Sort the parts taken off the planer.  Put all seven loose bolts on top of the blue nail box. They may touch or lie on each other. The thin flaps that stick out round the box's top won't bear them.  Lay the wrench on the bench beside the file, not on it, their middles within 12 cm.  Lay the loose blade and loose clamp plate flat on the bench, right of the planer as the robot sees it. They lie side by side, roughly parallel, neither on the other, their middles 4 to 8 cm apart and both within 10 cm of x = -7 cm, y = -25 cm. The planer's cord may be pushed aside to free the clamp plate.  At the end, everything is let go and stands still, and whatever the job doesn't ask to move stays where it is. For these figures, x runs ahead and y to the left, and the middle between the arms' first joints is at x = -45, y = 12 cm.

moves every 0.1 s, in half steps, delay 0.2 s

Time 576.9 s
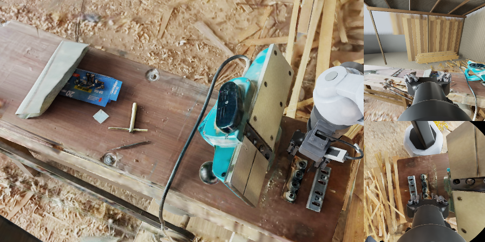C563 R568733340498600493413502549045e605595289 L406671323514525596599502485090e408681165

R502474503
R499488498
hold
hold
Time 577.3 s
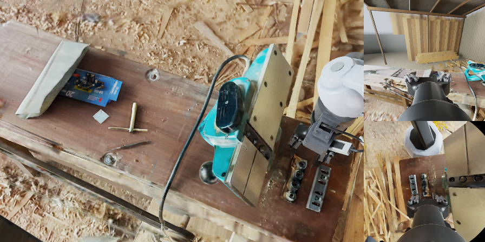C563 R568728341498600494413501550046e606593288 L406671323514525596599502485090e408681165

hold
R504488499
R506478501
R505472504
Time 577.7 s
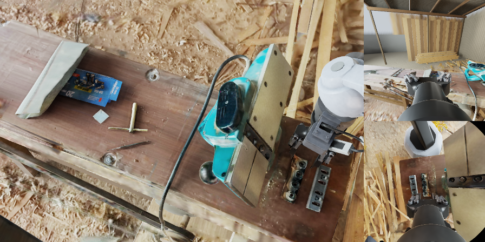C563 R568728341498600493413501550046e606593287 L406671323514525596599502485090e408681165

R506472501
R507472503
R507472503
R507472503
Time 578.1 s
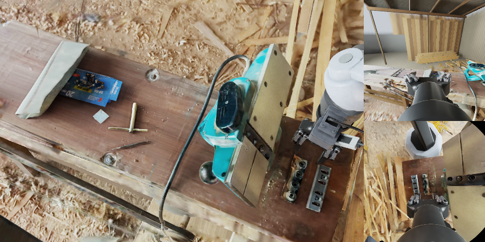C563 R570722341498600493413501550046e607590285 L406671323514525596599502485090e408681165

R507472503
R507472503
R507470503
R507470503
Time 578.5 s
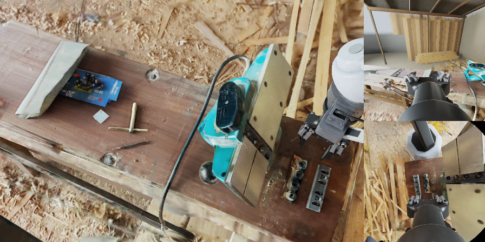C563 R571716342498600493413501550046e608588282 L406671323514525596599502485090e408681165

R507472503
R504484502
R500496500
hold
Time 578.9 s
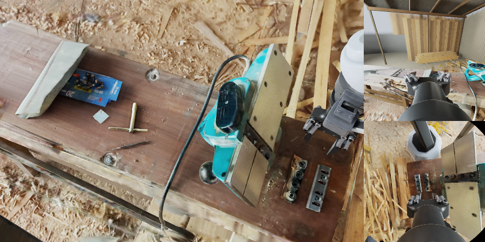C563 R572711342498600494413501550046e609586280 L406671323514525596599502485090e408681165

hold
hold
hold
hold
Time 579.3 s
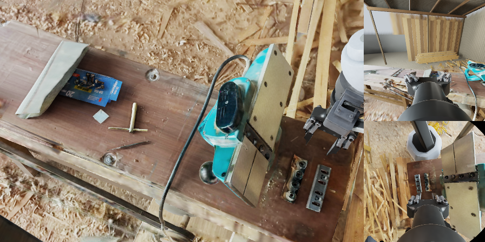C563 R572711342498600493413501550046e609586280 L406671323514525596599502485090e408681165

hold
hold
hold
hold
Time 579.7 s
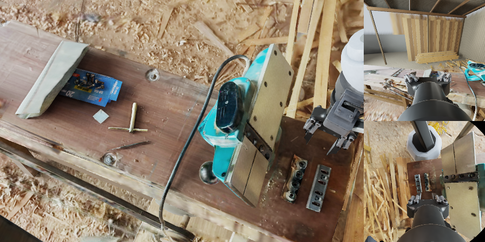C563 R572711342498600493413501550046e609586280 L406671323514525596599502485090e408681165

hold
hold
hold
hold
